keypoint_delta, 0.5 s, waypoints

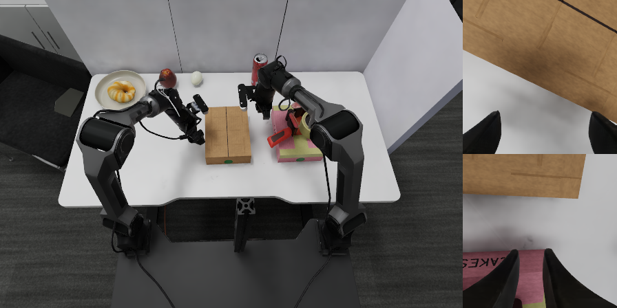R 106 800 595, -4 98 19, -10 -20 98, 18. L -116 841 510, 30 95 3, 48 -12 -87, 69. Camera 934, 1 89 46, 100 -1 0

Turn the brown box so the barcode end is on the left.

R493523529480498496488508462 L513490483462513546476503449
